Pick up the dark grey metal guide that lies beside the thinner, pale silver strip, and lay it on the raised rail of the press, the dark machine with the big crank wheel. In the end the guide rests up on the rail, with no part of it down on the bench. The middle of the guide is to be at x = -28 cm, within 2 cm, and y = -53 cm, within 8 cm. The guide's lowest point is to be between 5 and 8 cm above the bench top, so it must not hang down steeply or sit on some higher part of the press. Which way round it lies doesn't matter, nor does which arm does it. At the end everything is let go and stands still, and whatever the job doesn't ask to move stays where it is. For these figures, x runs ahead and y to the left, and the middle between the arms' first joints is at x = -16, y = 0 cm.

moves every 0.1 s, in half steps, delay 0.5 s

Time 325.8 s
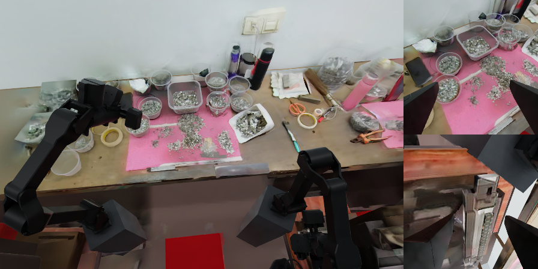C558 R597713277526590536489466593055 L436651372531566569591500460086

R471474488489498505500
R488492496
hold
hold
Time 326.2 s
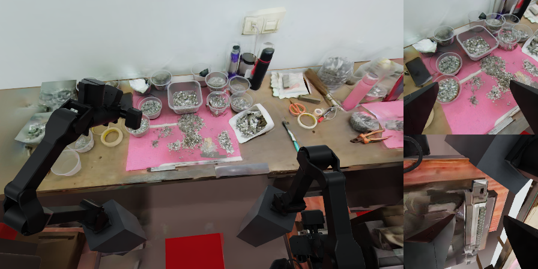C558 R591704274522592531489471595053 L436651372531566569591500460086

hold
hold
hold
hold
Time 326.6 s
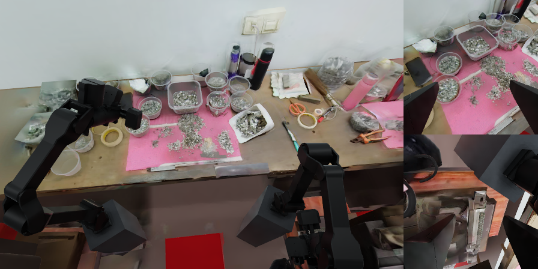C558 R586699272519595525489476597053 L436651372531566569591500460086

hold
hold
hold
hold
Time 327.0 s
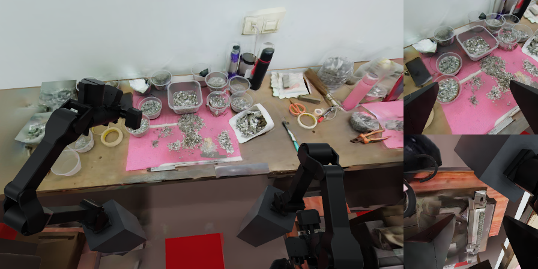C558 R586699272519595525489476597053 L436651372531566569591500460086

hold
hold
hold
hold
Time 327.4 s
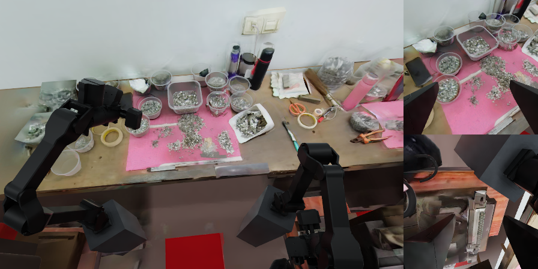C558 R586699272519595525489477597053 L436651372531566569591500460086

done
